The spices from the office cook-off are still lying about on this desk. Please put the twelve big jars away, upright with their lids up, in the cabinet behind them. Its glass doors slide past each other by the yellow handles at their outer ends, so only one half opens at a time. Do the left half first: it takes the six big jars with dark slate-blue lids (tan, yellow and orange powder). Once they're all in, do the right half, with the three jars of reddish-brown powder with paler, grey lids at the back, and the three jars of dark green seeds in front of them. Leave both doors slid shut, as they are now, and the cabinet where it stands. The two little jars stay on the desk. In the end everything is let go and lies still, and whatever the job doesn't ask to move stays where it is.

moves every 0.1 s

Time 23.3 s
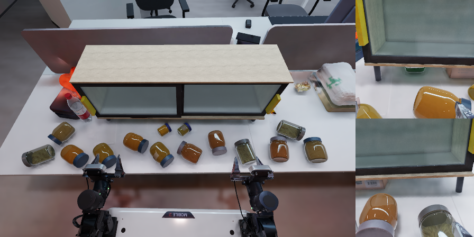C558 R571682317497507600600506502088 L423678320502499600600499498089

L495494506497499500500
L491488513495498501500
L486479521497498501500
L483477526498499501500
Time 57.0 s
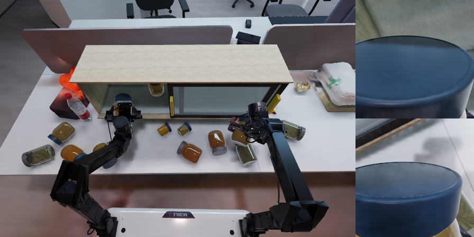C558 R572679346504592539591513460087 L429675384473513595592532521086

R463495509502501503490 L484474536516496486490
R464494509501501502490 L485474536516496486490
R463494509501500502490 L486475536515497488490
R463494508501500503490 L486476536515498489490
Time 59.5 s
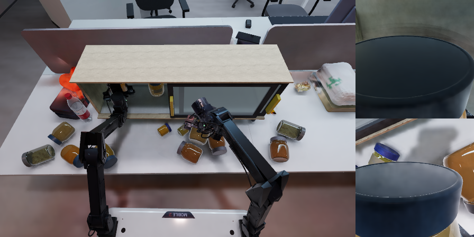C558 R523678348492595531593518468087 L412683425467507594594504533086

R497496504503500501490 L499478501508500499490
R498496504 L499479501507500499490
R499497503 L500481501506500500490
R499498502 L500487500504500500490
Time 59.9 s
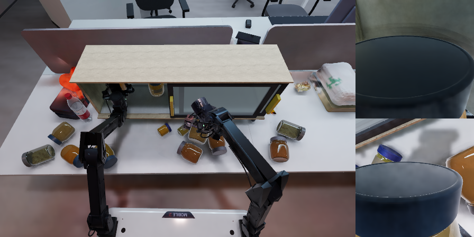C558 R523678348492594532593519468087 L411680426467503594594501533086

R499498501 L500491500
R500498501 L500494500
L500495500
L500497500
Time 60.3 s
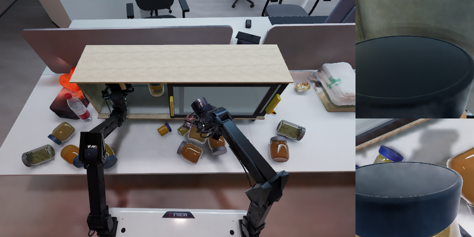C558 R523678349492594533593519468087 L411679426467502594594501533086

L500497500
L500497500
hold
hold
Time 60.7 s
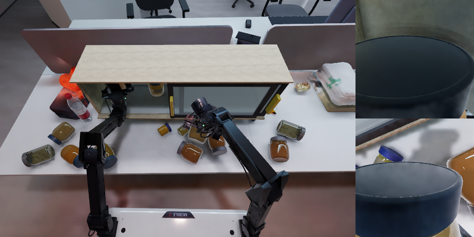C558 R523678349492594533593519468087 L411678426467502594594501533086

hold
hold
R491500498499499500490 L500508501
R482501496498497501490 L499515502
R471506492496495500490 L499518502500500500504
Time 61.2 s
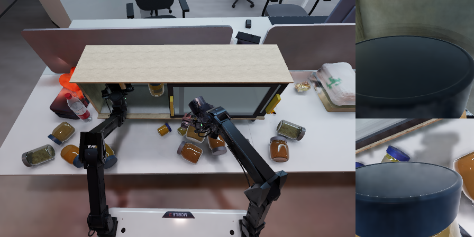C558 R519676349490594534593520470087 L411678426467501594594500533086

R466510489494495500490 L500521501
R464511488494495500490 L501516501499500500514
R464510488494495500490 L500512500
R466511488494495500490 L501511496
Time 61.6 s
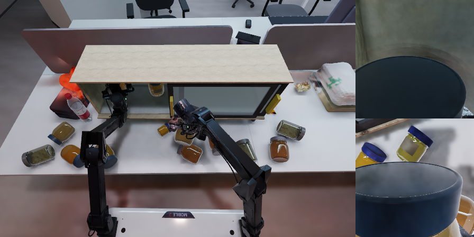C558 R505678346488595529595519476087 L411677426467496594594499533088

R466513487494495500490 L502519492495500500500
R467515487494495499490 L505526484492500500500
R467516487495495499490 L509527477492500500500
R469520487494496499490 L511525470493499500500
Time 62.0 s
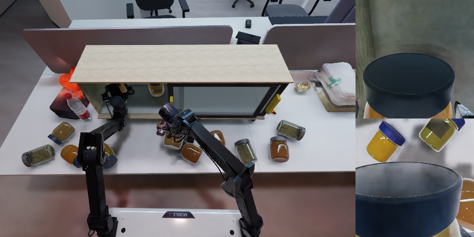C558 R494681343487596525596519481087 L413677421467496594594499533088

R470522488494496499490 L511524465493499499500
R473526488494495498490 L504522463494496496500
R474528487494495498490 L497522462495494493500
R476530488494495497490 L489524463495492490500
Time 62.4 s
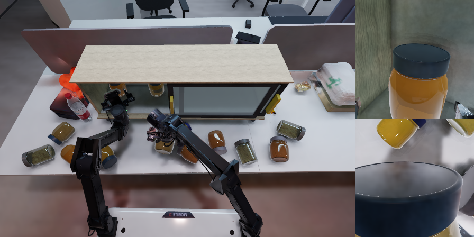C558 R481690340486597520598516487087 L414676405463497593593492537088

R478531489494496498490 L486525464495491488500
R483534489493497497490 L483528464495490486500
R486536491494497497490 L482530465495490484500
R492537493494498497490 L479532466494489482500
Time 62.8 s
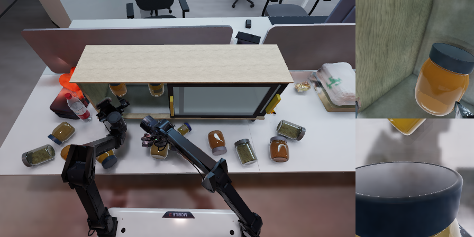C558 R475702338489598514599513490087 L408677392452501588584473547088

R497536494494499496490 L477534467493489482500
R500531495495500496490 L474536468492489481500
R501526495496500497490 L474536469491489481500
R501519495497500499490 L474535470490489480500
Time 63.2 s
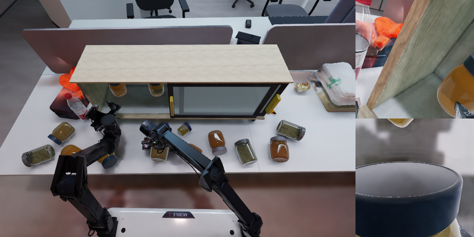C558 R474711338491599512599510490087 L399679382443513581568453556088

R501516495 L475535471489489480500
R502510495498500499504 L475535473488489480500
R502504496 L476535475488489480500
R502503495498500499514 L476533479488489480500
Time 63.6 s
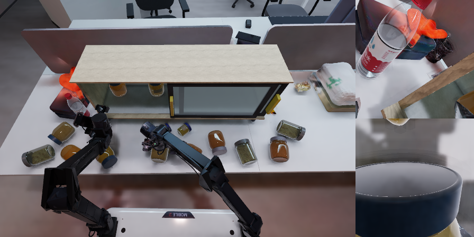C558 R474714338491599512599510490087 L389681374438530572546439565088

R503503495 L476531482487489480500
R503501494 L477531483486489480500
R504502493497500498500 L477531484486489479500
R505497492497500499500 L478531484486488479500
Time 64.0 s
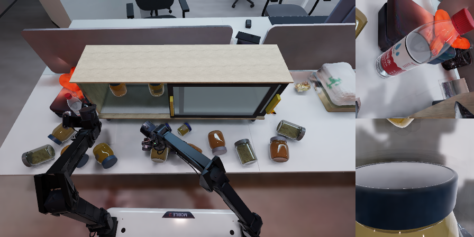C558 R474713338490599512599511490088 L380681372438545564524434571088

R505491492 L478533484486488479500
R506482491499500500500 L479535483485488479500
R507478490500500501500 L479533483485487479500
R509473491502499502500 L480532483486487479500
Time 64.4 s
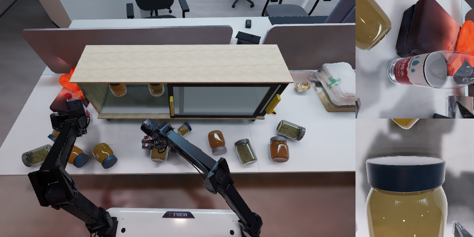C558 R475705337487598514598514490088 L370682371442563552497434575088

R510472493504499501500 L481532482486487479500
R516475500507500501500 L481533481487487478500
R521479505510500501500 L482533481487486478500
R527484511512500501500 L482532480487486478500
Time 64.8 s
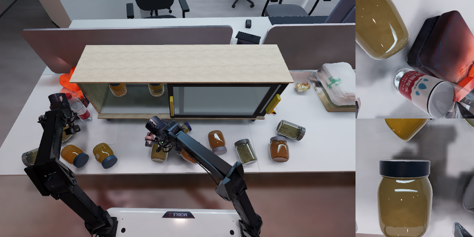C558 R480692337483595524598520491088 L360683370451576541470440574088

R530488514512500500500 L484532479488486478500
R531492514512499500500 L484532477489485478500
R532495513511499500500 L485533477490485478500
R533497513511499499500 L486533477491484478500
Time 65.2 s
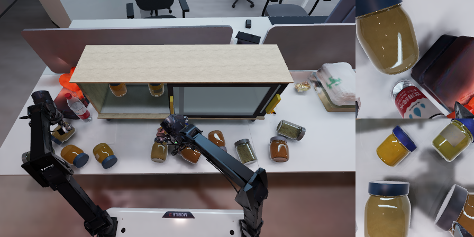C558 R493686343480589542597524494088 L350685367463587532442451565088

R533498513511500499500 L487533477492484478500
R520502508506500499500 L497530480491490484500
R517503507505499499500 L498529480491491485500
R519505505505499498500 L498528482492490485500
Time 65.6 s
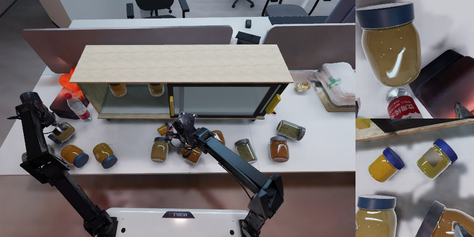C558 R502684346480584551597526497088 L344687365472591530427460556088

R522504506505499498500 L496529479493489484500
R513505504503500499500 L501528480491493487500
R510506502502499499500 L506525485491497490500
R510507502502499498500 L509524487491498492500
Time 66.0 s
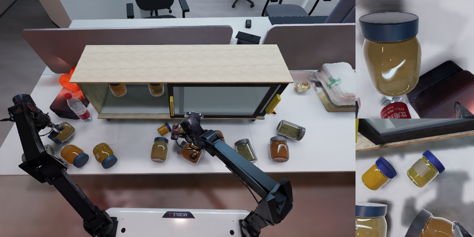C558 R508683348480580556597526498088 L340689363476593528420465549088

R511506502 L510524486491499492500
R509506502501500498500 L509524486491499493500
R509507501501499498500 L509524487491499493500
R509507501 L508523487491499493500
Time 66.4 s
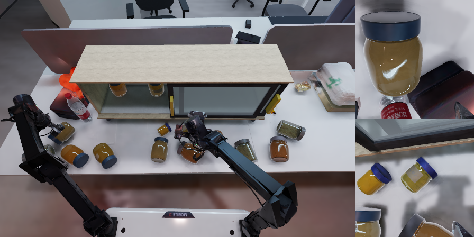C558 R511682350480578559597526498088 L340689363477593528420465549088

R508507501501500499500 L508523487492499493500
R507507500 L508524486491498492500
R504507500 L508523486491498493500
R502508499 L508522486491499493500
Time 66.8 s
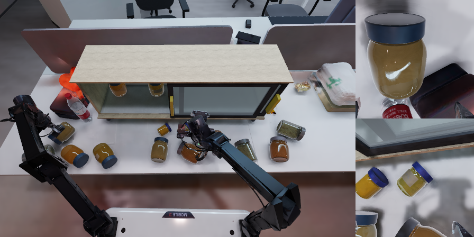C558 R513682350480577561596526498088 L341691362479594526418469549088

R500508498 L507518489493500495500
R500508498 L504510493496500497500
R500508498 L502504497
R500508498 L501502498
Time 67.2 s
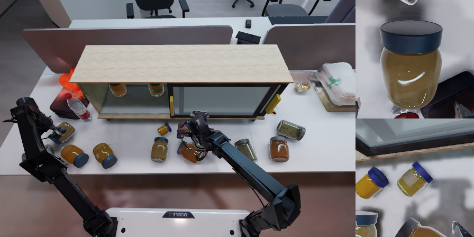C558 R513682350480577561597526498088 L342694360482596522417474550088

R500508498 L500502499
R500506498
R500504499
R500503499
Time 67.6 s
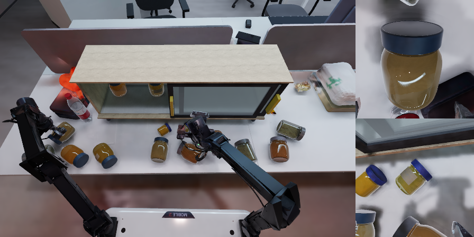C558 R513683350481578560597525499088 L342694359483596521417474550088

hold
hold
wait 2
R509499502503500499500 L497513502502500501500
R518497504505500499500 L494527505503500502500
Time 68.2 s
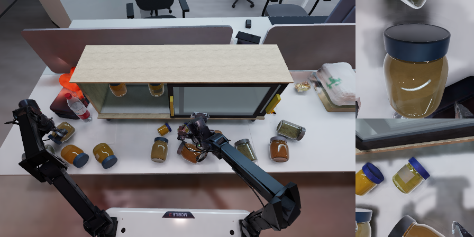C558 R514685349481578560597524499088 L343697359483596521417475550088

R527492508508501499500 L490529510503500502500
R531488511510500499500 L489523514503500502500
R532489510511500498500 L490524512
R532490510511500498500 L492525510500500500500
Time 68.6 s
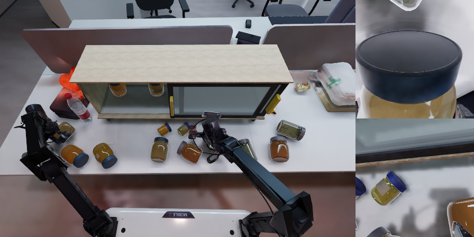C558 R527683352484573567598522500088 L339709362482596522417473549088

R532490510511500499500 L496521507
R533489510511500499500 L497516506
R532489509512500498500 L498507505501500500476
R532488509512500498500 L499503504501500500476
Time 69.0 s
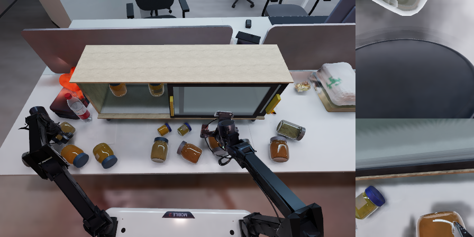C558 R542682355487563576598519501088 L338716363483596521417474549086

R532488509512500498500 L500500503501501500479
R532488509512500498500 L500499503500501500479
R532488509512500498500 L501491502501500500479
R532488509512500498500 L502483500
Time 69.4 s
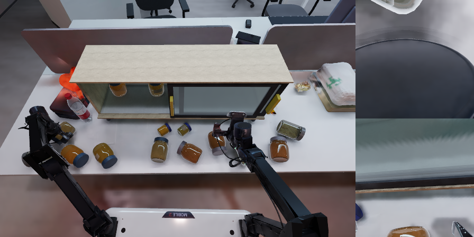C558 R554680358490555583599516501088 L338716364483596521417475550086

R532488508513500497500 L509471501502504505490
R532488507513500497500 L513459504503508510490
R532487507513500497500 L514450509505510514490
R533486507513500497500 L515452512506513517490
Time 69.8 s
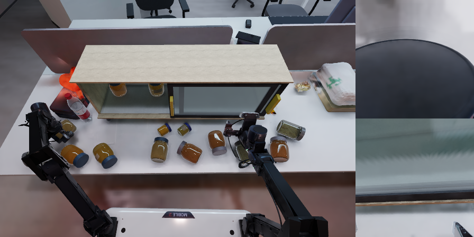C558 R570678360494543590599512501088 L344706362478595521424469557086

R533486506514500497500 L516460510504515519490
R532487506514500497500 L516465508503515520490
R531488506513500497500 L515465509504515521490
R532487505513500497460 L514465510504515522490
